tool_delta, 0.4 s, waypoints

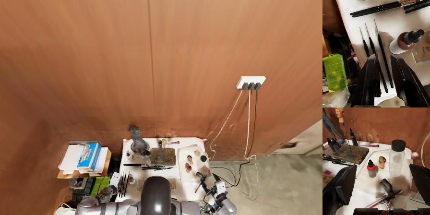R 272 902 223, -36 25 90, 93 6 36, 80. L -258 1006 226, 25 77 58, 94 -7 -32, 18. Camera 1087, 0 76 65, 100 0 0

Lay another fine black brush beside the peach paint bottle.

R500500500500500500500 L559501534483495523501
